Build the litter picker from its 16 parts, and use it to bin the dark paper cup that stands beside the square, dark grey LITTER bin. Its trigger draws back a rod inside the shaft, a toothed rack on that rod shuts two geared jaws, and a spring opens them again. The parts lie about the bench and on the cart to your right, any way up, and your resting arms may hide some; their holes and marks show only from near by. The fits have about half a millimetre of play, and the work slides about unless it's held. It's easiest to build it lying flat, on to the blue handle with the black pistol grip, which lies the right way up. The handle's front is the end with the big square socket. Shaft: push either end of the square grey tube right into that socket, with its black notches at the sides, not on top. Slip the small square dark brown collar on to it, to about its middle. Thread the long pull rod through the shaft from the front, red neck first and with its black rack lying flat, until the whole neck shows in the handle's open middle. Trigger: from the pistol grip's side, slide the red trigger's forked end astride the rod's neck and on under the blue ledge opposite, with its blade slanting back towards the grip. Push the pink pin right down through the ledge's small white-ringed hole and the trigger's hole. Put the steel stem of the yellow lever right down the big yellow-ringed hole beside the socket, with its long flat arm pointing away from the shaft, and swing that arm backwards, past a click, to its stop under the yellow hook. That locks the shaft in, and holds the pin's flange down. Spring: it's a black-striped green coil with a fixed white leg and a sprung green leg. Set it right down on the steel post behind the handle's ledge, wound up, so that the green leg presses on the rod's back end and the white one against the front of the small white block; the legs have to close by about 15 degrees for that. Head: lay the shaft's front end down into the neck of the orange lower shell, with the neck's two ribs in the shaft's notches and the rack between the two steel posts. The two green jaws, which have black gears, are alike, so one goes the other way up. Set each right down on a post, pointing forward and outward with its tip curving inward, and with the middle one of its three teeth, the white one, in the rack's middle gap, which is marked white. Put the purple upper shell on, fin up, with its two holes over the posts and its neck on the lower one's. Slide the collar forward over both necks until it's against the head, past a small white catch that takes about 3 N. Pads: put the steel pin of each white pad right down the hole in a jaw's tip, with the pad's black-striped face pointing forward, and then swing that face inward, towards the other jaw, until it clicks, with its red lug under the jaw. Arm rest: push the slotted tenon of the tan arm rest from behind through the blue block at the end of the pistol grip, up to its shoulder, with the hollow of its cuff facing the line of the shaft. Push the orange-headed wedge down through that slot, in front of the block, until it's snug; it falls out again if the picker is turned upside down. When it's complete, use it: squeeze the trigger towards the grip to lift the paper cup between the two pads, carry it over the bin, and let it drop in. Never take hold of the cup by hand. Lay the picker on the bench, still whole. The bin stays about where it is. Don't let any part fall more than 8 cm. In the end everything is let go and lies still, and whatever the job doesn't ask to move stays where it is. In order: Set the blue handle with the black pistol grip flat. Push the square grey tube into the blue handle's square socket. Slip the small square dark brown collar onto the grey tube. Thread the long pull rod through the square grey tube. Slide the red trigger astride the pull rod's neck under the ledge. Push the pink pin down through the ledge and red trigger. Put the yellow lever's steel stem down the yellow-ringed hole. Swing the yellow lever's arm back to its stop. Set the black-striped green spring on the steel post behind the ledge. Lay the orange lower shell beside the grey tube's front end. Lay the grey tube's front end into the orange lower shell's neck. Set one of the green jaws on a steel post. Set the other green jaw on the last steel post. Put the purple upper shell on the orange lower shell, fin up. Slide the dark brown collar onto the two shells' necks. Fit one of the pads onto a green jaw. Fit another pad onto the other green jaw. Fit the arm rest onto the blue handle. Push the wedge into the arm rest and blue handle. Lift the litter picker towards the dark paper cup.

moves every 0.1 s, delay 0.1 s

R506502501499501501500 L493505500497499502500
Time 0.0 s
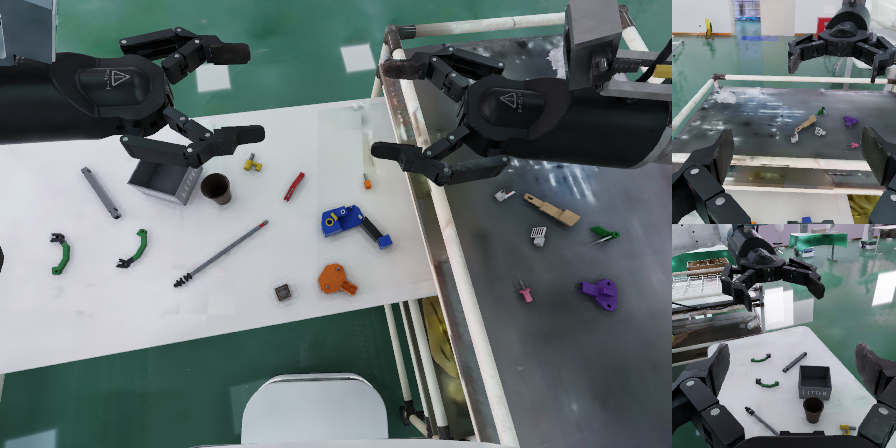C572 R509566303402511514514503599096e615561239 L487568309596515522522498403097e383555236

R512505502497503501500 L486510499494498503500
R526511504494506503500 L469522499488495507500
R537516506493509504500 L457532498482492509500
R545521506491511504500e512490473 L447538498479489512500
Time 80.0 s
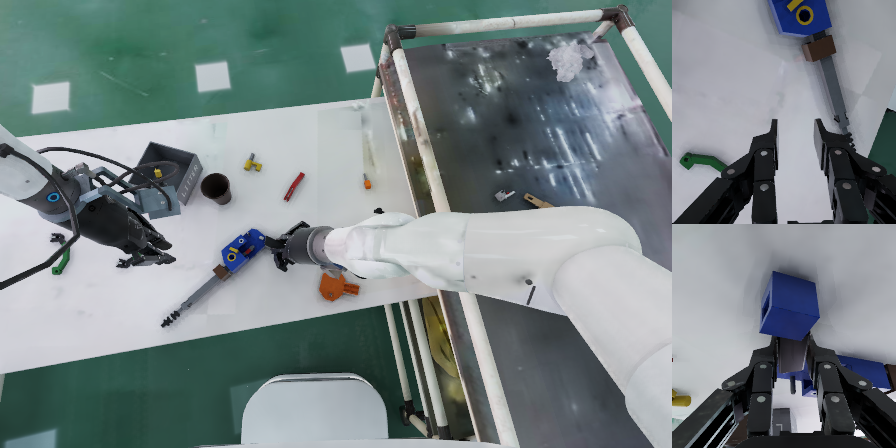C572 R472698301453585522458500409022e564577267 L422670289517598491543484411029e387545255

R501501498
R501501498
R501501499
R501501499
hold
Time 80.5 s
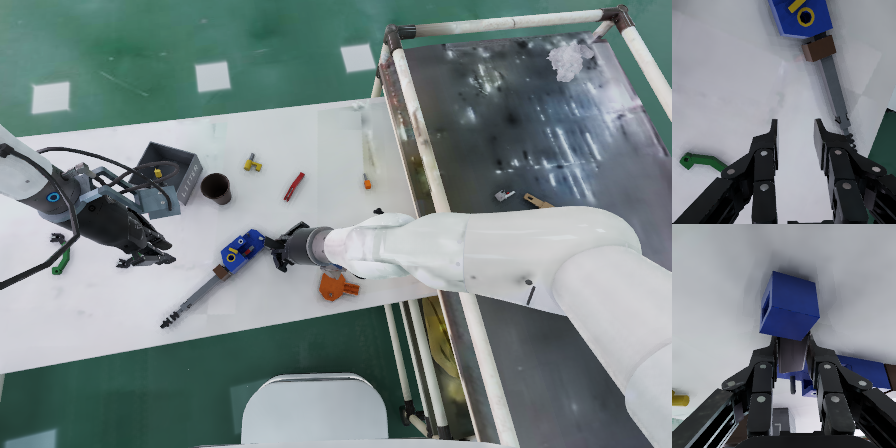C572 R472698301453585522459500409022e564577267 L422670289517598491543484411029e387545255

hold
hold
R501500500500501500514
R501500500500501500514
R500500500500500500512
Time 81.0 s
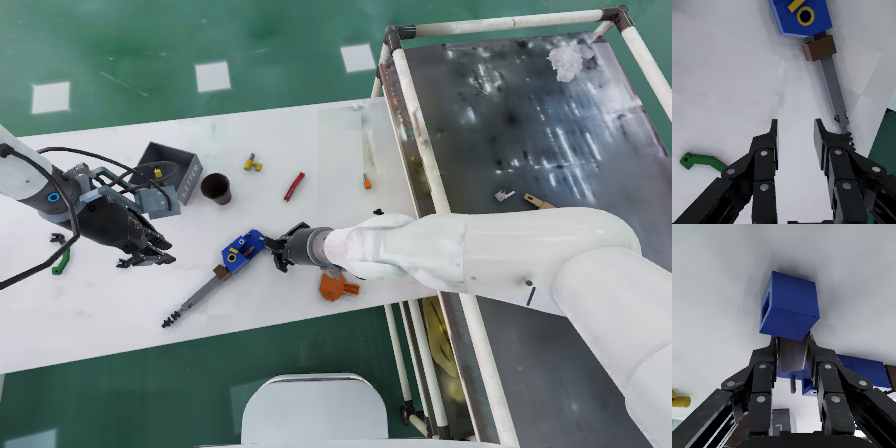C572 R472698301453585522458500409027e564577267 L422670289517598491543484411029e387545255

R502501500
hold
hold
hold
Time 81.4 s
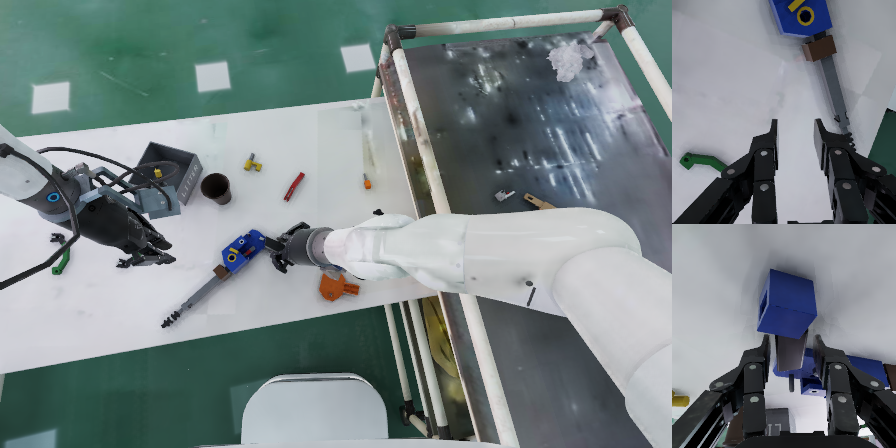C572 R472698301453586522458500409035e565577267 L422670289517598491543484411029e387545255

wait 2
R502496499 L505502503502505502500
R505491498499499501500 L509504507504510503500
R512482497498499501500 L522508516507523504500
R518476497497498501500 L528511522509533506500
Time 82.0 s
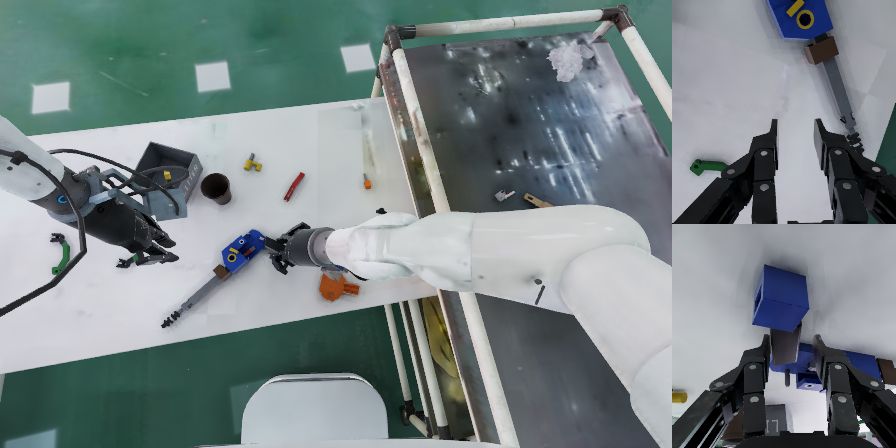C572 R472695299452585520459499409035e567575269 L424671291513599493534489406029e389545257

R527473500494500499500 L537513527509540506515
R535472506492502496500 L537514527508542506515
R542471515490506493500 L539513528508543505516
R547472519489509491500e511462520 L539513528508543505509
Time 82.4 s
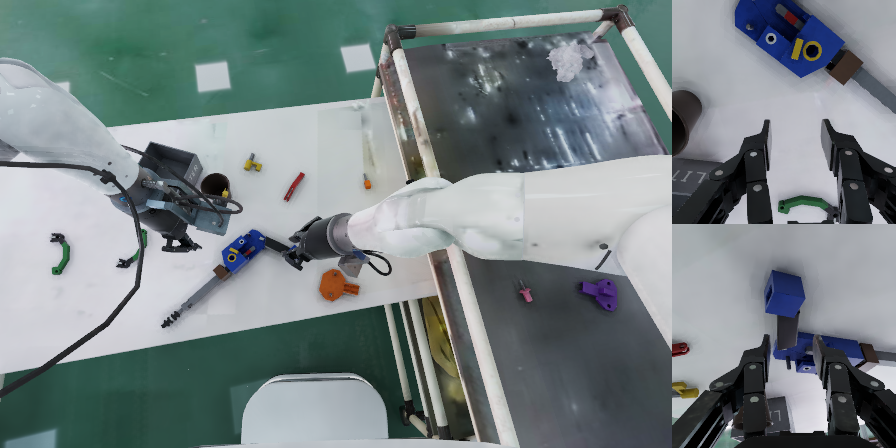C572 R483685298454588511458490410035e575564276 L437677301503600501479501402042e400549267

R550472522491512490500e510468514 L538514528509543505505
R551474520491514489500 L538514528510544505500
R551475519493513489500 L537513527511544504500
R548472522495513491500 L538513525511544503500
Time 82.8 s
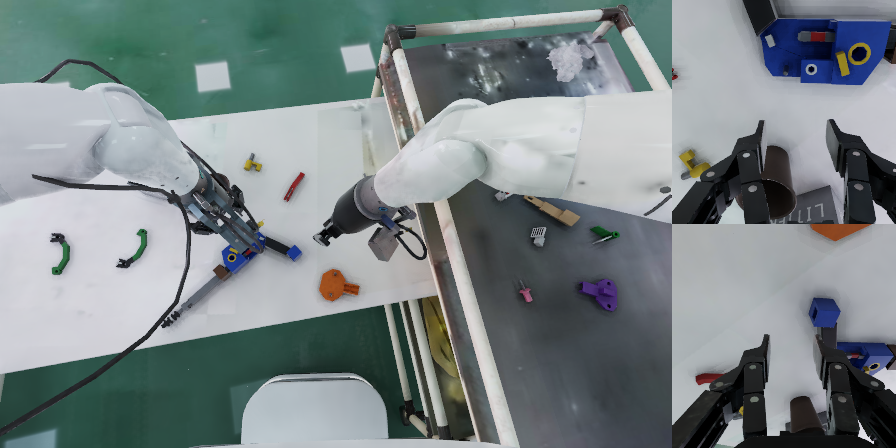C572 R500676304467594505444485418035e578551282 L448681311499599512431508428048e411553273

R549473520497513492500e515478502 L535513523512541503500e509514496
R551473521498514493500e518480499 L534512522512539502500e504515493
R549476518498513494500 L533511520514537501500
R547477517499513495500 L531510522517536501500
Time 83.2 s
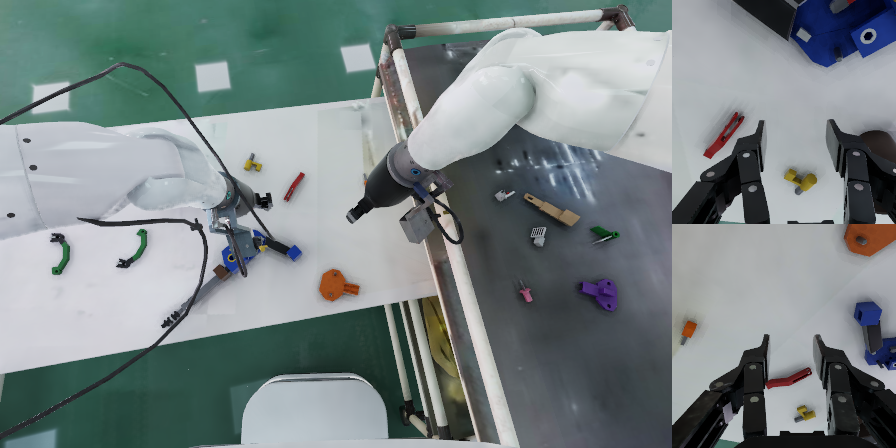C572 R521664312480598505427489432035e583541284 L463686323508595529401511489048e415558272

R534482513500510497500 L528512518518535503500
R523488509500506498500 L528511518518533504500
R510494504 L522508512514525503500
R503498502 L517506507509517502500
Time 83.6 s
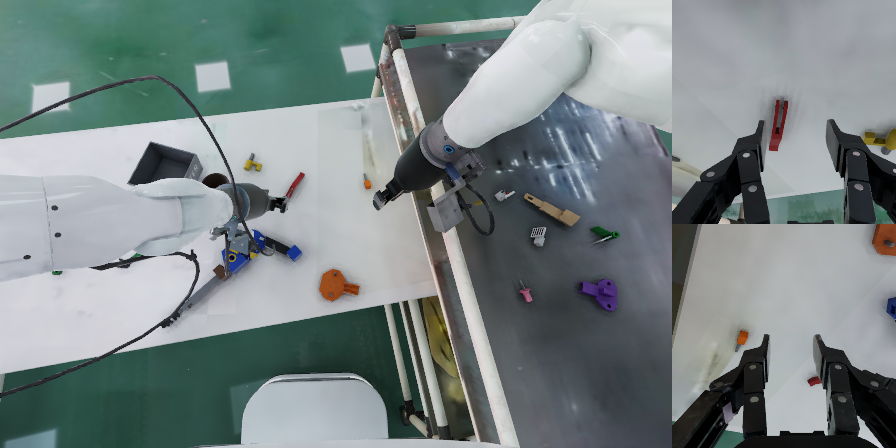C572 R533658317485599506419492441035e588535283 L474690332521587545407503537048e414564267

L509503502504509501500
L504501500501503500500
L504500498
L502500499
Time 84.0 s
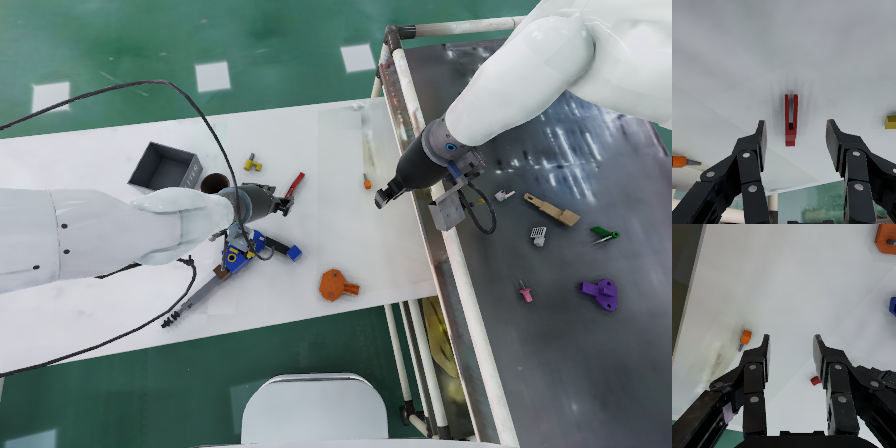C572 R533658317485599506419492442035e588535283 L476691333525585547411500546048e414566265

L502501499
L502501499
L502501499
L502500498
L502500499
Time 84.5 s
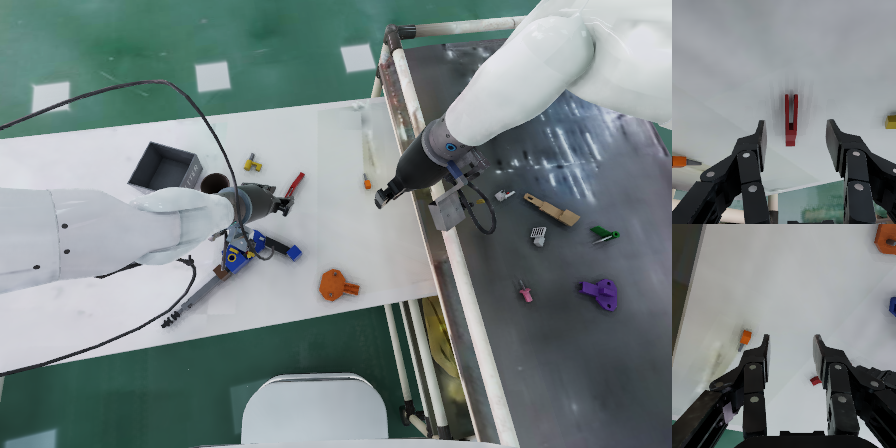C572 R533658317485599506419492442035e588535283 L477691333525585547412500547048e414566266

hold
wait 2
L502503502500500500493
L503506504500500500493
L505509507500499500487
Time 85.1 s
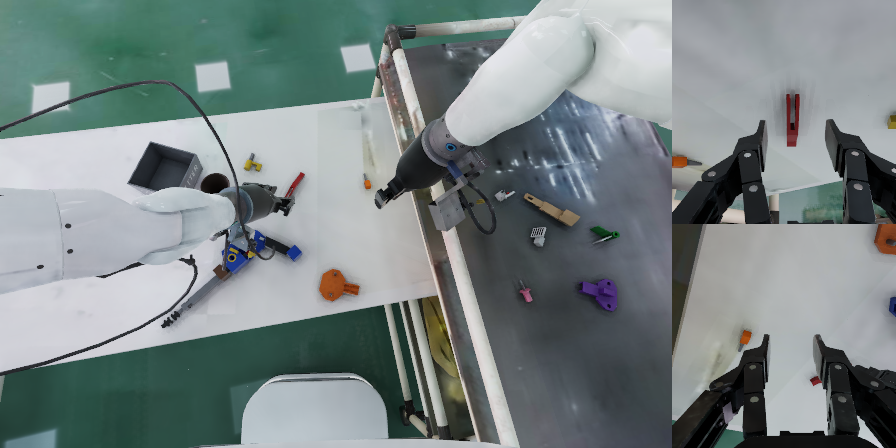C572 R533658317485599506419492442035e588535283 L477692334525584547412500547045e415567266

L506511507499499500490
L506508505499500500494
L505506505e507508497
L503506506e505509494
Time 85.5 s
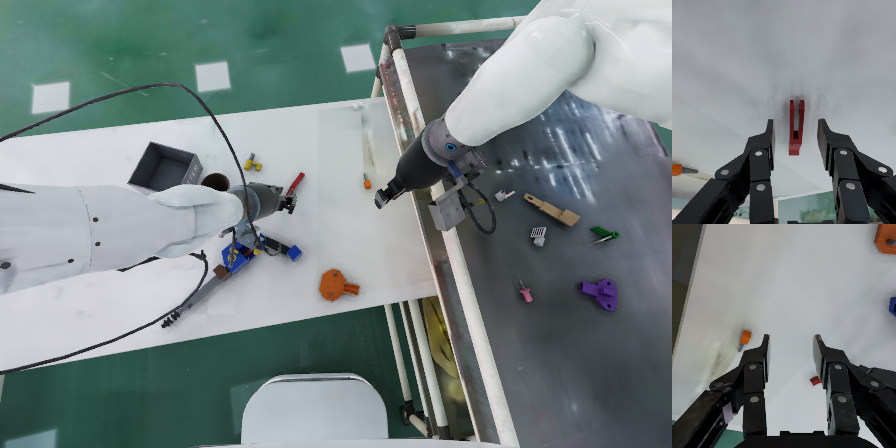C572 R533658317485599506419492442035e588535283 L479696336524585547412499547035e420568267

L503507504
L503506504
L502503502
L502504501
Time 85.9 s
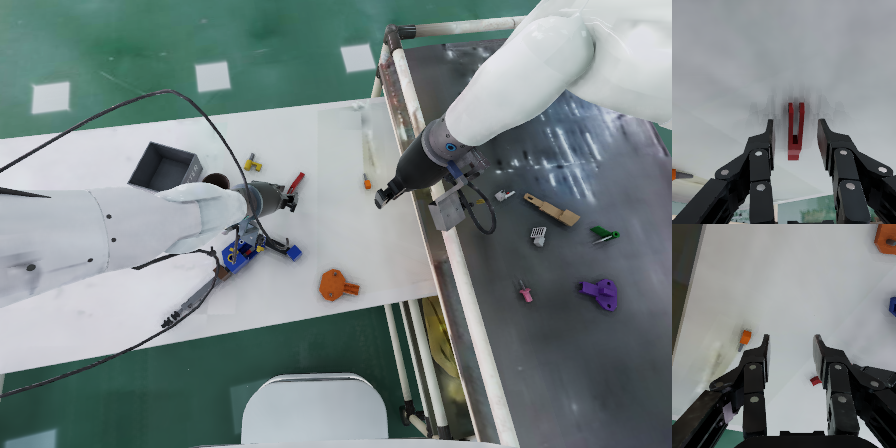C572 R533658317485599506419492442035e588535283 L480698338524585547411500546035e422571266

L502505502
L502504502
L501502500500500500465
L500500500500500500465
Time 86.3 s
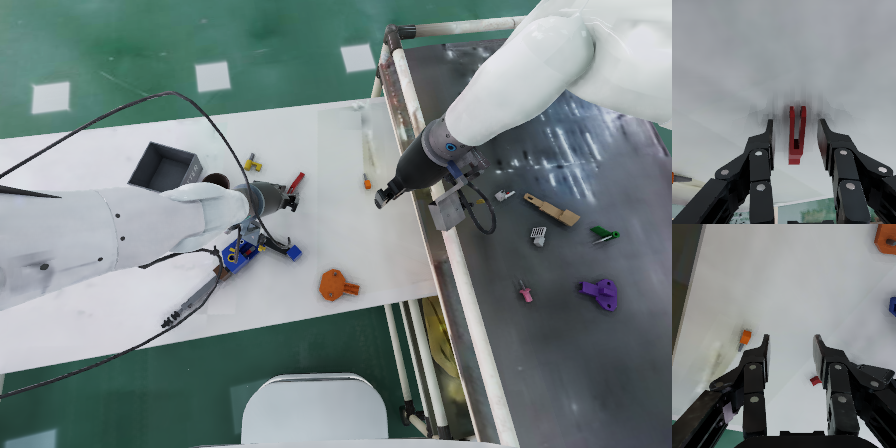C572 R533658317485599506419492442035e588535283 L480700338524585547411500546029e424571266

L500500500500500500476
L500499501500500500489
L500499501500500500489
L500499501501500500489
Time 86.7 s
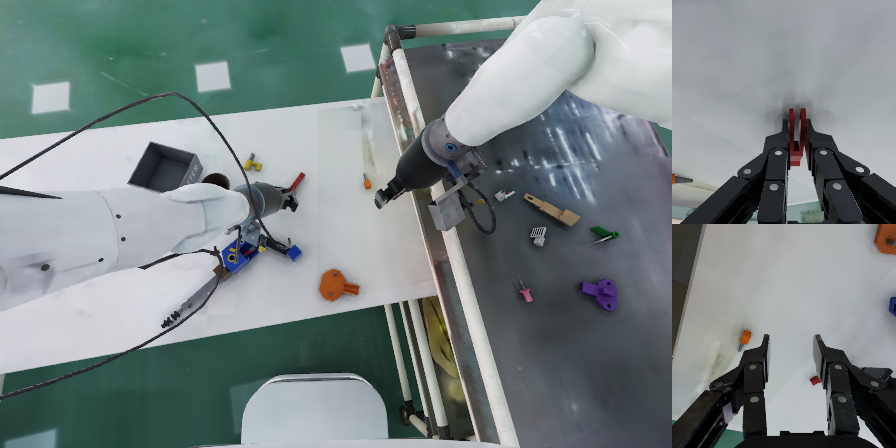C572 R533658317485599506419492442035e588535283 L480700338524585547411500546012e424572266

hold
hold
L497500501
L498500501
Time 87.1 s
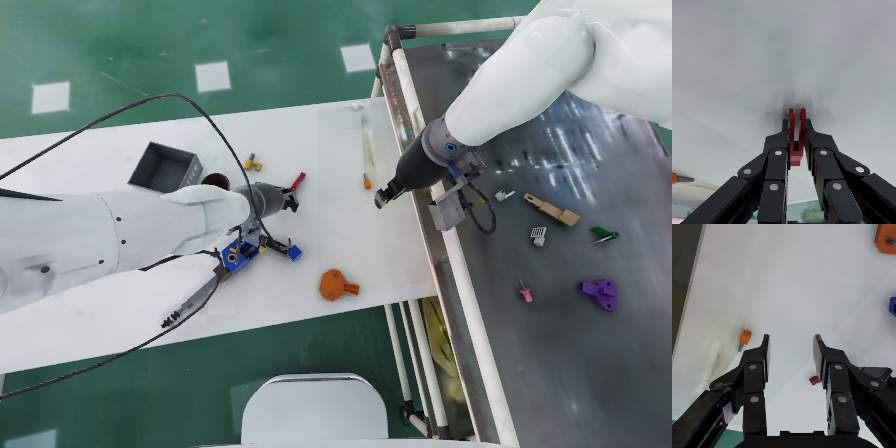C572 R533658317485599506419492442035e588535283 L481700338525585547411500546012e424572265

hold
hold
hold
hold
R500497497498504503500 L501497498497495498490
